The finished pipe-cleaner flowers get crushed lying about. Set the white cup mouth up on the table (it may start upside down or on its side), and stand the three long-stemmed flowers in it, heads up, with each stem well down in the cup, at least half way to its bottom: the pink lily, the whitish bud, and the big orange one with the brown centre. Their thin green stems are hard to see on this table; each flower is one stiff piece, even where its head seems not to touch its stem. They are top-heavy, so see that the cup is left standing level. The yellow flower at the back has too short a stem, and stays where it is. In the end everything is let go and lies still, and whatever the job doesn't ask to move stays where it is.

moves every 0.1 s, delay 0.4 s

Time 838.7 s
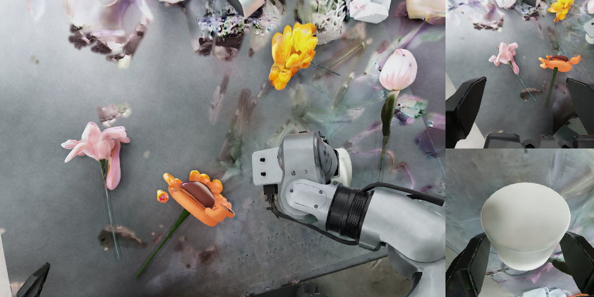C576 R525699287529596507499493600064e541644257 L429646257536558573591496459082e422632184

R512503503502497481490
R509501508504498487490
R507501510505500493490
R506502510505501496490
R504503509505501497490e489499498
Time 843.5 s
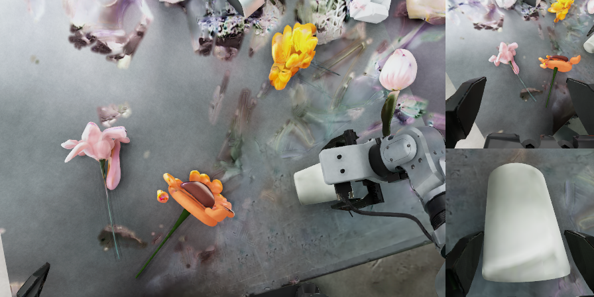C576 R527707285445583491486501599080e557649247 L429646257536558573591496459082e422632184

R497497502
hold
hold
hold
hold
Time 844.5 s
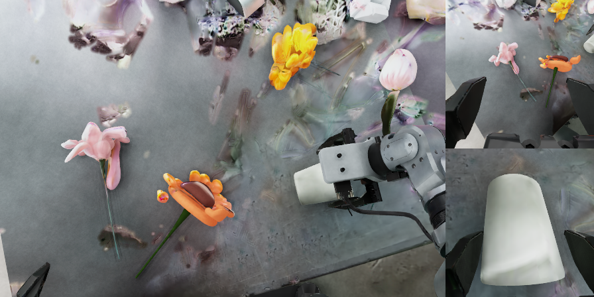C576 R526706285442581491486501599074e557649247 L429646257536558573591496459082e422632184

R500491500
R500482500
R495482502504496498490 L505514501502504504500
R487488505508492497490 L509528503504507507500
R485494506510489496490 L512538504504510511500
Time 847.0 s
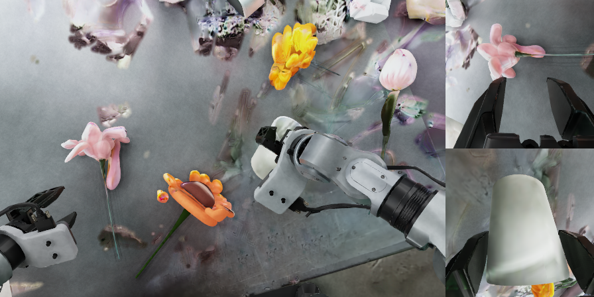C576 R507696297473592529420462546068e553639253 L429688277542567561518560422041e418653203

R493496505518485489490 L489502509499519516500
R494495505518484488490 L491502507498519516500
R494495505518484488490 L492501506498519516500
R495495504517485488490 L494503502496519516500
R496496502517485488490 L495504499495519516500
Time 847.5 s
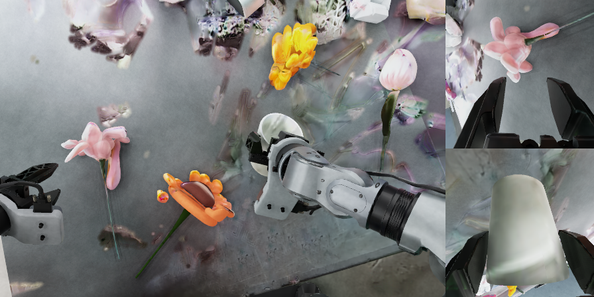C576 R505696298481587545407469520068e551639254 L424689286541573554483565426041e416651218

R496496502517485489490 L500504497494520514500
R495497502516486490490 L503506494493520513500
R495503502512490493490 L507506491492521512500
R496508503509493496490 L508507489491521512500
R498505504506497498490 L511504490491521511500
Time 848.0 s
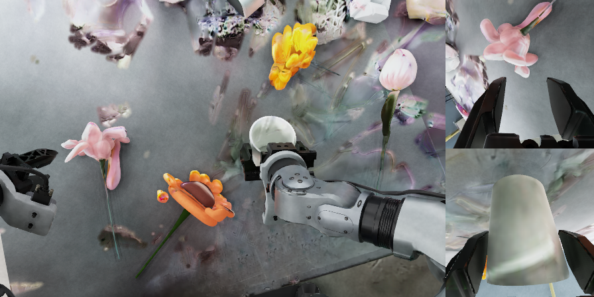C576 R504696298485580558401486493068e550639255 L422688290538582543449557435041e419648233

R499500505504499499490 L512503490491521510500
R498496504503500500490 L513501489491521509500
R498496503 L513500488491521509500
R498496503 L512499486490520508500
R498496503 L511498487491517507500
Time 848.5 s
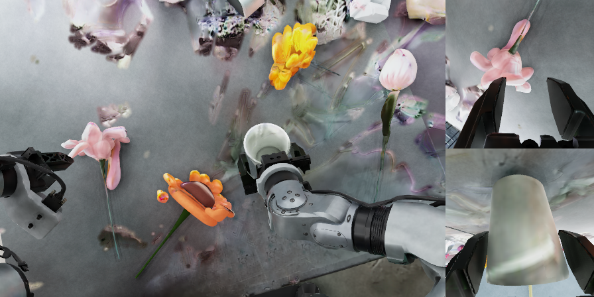C576 R503699298484575564402496480068e549641255 L426690288534591523424541450041e423642243

R499496503 L507498488492513506500
R499497502 L505500492495508503500
R499498501 L506497496497507502500
R500498501 L506496496497507503500
L506493497497509504500
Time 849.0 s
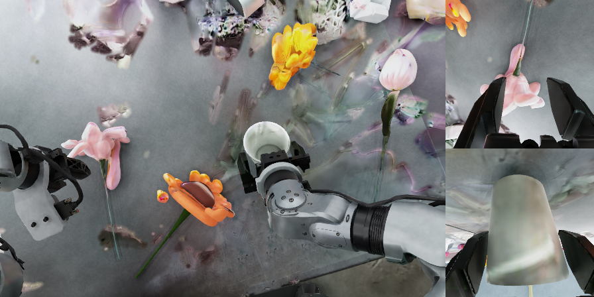C576 R502699298484574565402497480068e548641255 L431689283526597504408526471041e426634248

L508493496497509503500
L506494496497508503500
L503497497498505502500
L504497500
L502497502
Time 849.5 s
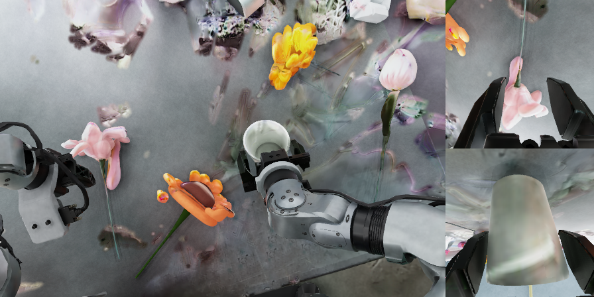C576 R502698299484573566402497481068e548641255 L433688281521598495404520480041e428631249

L501496503
L501495503
L501496503
L501497502
L501498502
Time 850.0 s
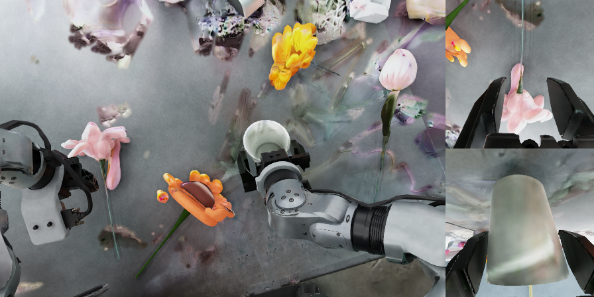C576 R502698299484573566402497480068e548641255 L434688279519598491403517485041e429629250

L501498501
hold
hold
hold
hold
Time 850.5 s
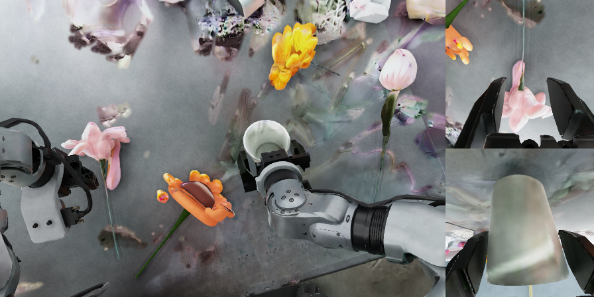C576 R502698299484573566402497481068e548641255 L434687280518598492403517486041e429628250

hold
R500500500500500500514 L503513499501499499500
R500500500500500500514 L506527498503499499500
R500501500500500500512 L509534498504499499500
R501503498 L510532502505500498500
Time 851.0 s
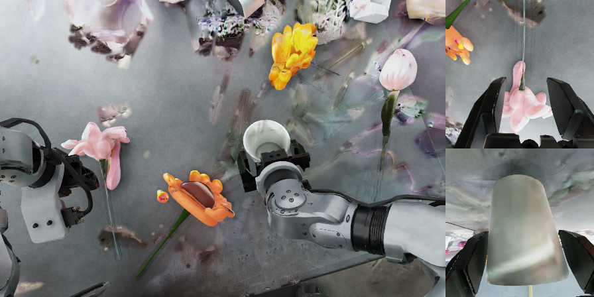C576 R502698299484573566402497480068e548641255 L434687280518598492402517486041e428629250

R503493491 L510527504505500498500
R504483484 L507525504504500499500
R504476480 L506521504504500500500
R501474478 L505519503503500500500
R502475477 L504514503
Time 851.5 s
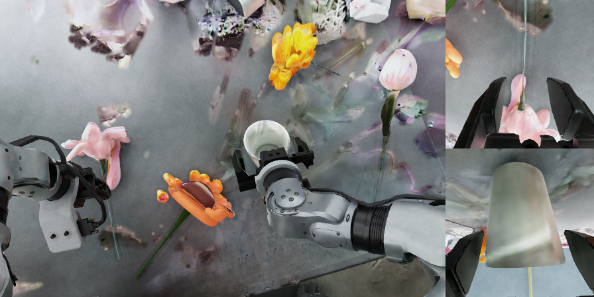C576 R502697299484573567402497481080e549641255 L437698278520598495403519485041e425633247

R502475476 L502511502
R502485484 L501506502501501500460
R500494490 L500503501501501500460
R499501496 L499502501501500501474
R500501498 L499502500500500501493
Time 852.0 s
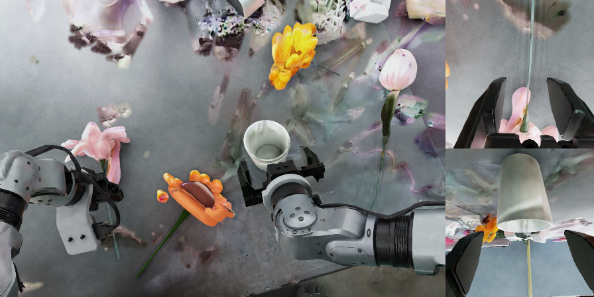C576 R505686292485572568402498480080e554635253 L439707278522598498403521485041e425637247

R500502499
R500502498
hold
L500494499
L500486499
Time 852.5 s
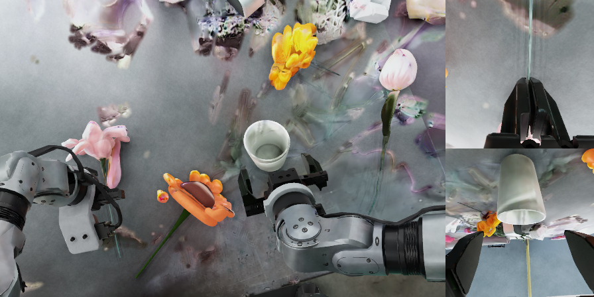C576 R505683289484572567402497480080e555633252 L440708279521598499403521486001e425637247

L500474500
L502469501
L504471500
R504501502497505505500 L504483500
R507501503494511510500 L504492500
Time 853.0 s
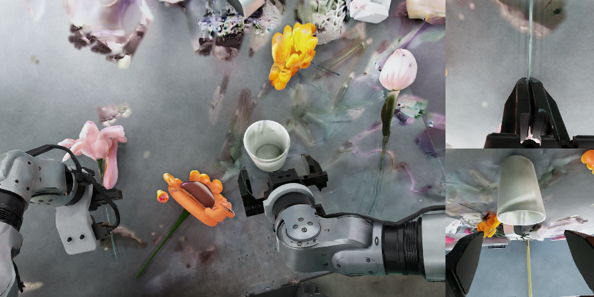C576 R505683289484573567402497480080e556633252 L438705279520598499403519486000e425636247

R509501505493516513500 L502497501
R510500506493517513500 L502497502
R510499507494517512500 L502497502
R510499507495515511500 L502498502
R508499506496512509500 L502498502
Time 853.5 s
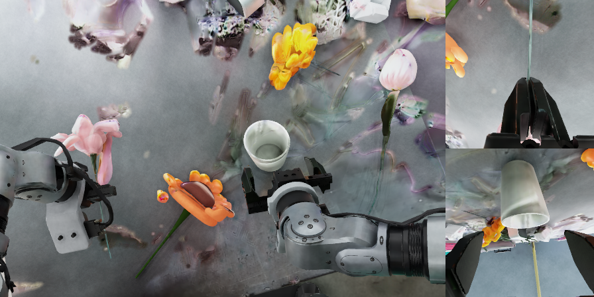C576 R506684289485575564401487491080e557634251 L439697278520598498403519486000e424632245

R508499506497511508500 L501499501
R508499505496511508500
R508499505496512508500
R506499505498509506500
R503499504499505503500
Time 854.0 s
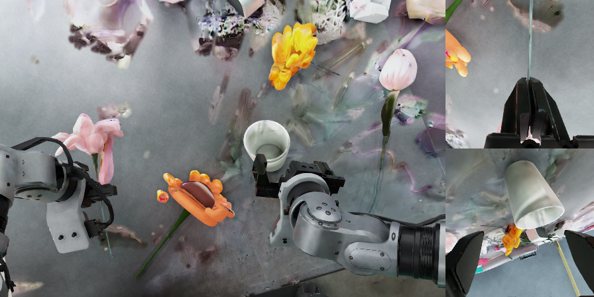C576 R510685290486578561404473512080e559636249 L439697279521598498403520486000e424632245

R502499503
R502499502
R501498502
R501498502
R501499502
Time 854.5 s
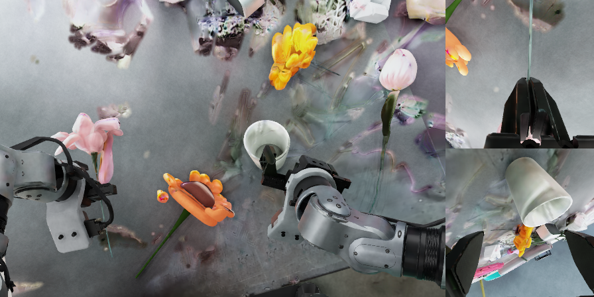C576 R512685291487579559409466525080e561637248 L439697279521598499403520485000e424632245

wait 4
R504500501498506505500
R508501503496512509500
R510501504494517512500
R510502504493517513500
R511502504493518513500
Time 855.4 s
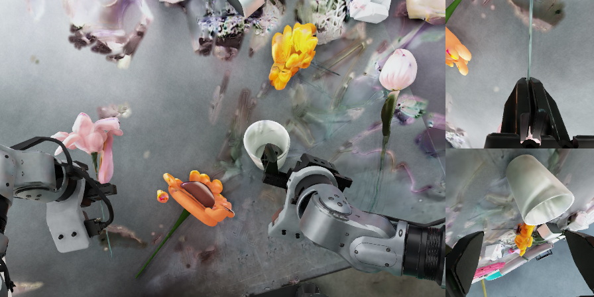C576 R513684292487579559410465526080e561637248 L439697279521598499403521485000e424632245

R512502504493518513500
R512502504493519513500
R513502504494519513500
R512502504494519513500 L512493508505506497500
R512501504494518512500 L524486515510511494500
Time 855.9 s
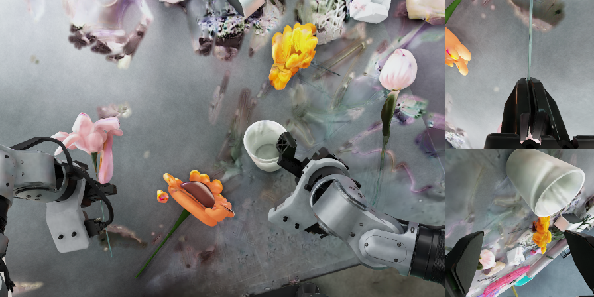C576 R517685293486582556425454549080e563638246 L439697279521598499403521485000e424632245

R508500503496512508500 L520488513509510495500
R508501502496512508500 L523486515511511495500
R509502502495514510500 L527484518512513494500
R508502501496512508500 L523486515510511495500
R508501501496512508500 L524486516511511496500
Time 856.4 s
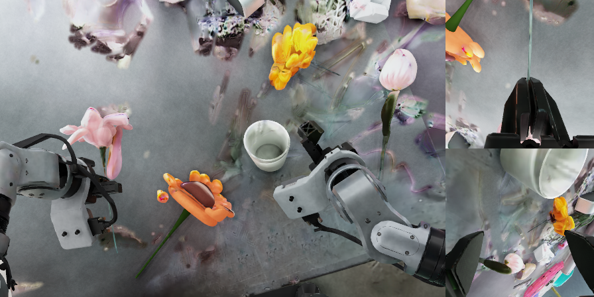C576 R522686294486584552451448570080e565641244 L444695281525597503404526493000e424632245

R509501502496514509500 L529484518512512495500
R508502501496512508500 L525486516511511496500
R508502502496513508460 L526485516511511496500
R508502501496513509460 L530482517513512495500
R507502501497512508473 L527484515511511495500
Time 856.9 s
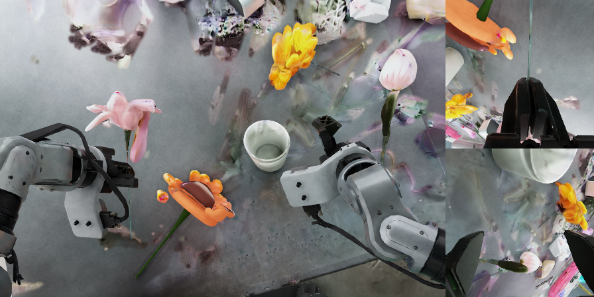C576 R526687295484585550473448581080e565642242 L455689287535593512407534515000e425631246

R507501501496512508492 L527483515512511495500
R508501501496514509500 L531481517514513495500
R506502500496512508500e500510496 L527483514512511496500
R507501501496513509500e499511496 L527481513513511495500
R508500502496514510500 L531478514514512494500
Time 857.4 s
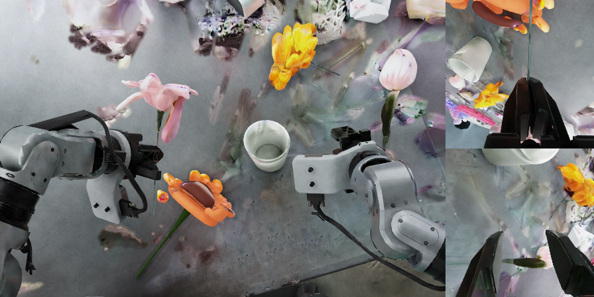C576 R529687295483586549493450586041e566644240 L464684292544588519413536532000e427632249

R508499502498512507500 L526482511511510495500
R507501500496512508500 L527481511512511494500
R508502500495514509500 L530478512514513493500
R506502500496511507500 L526481509512511495500
R507501500496512508500 L526480510513510495500
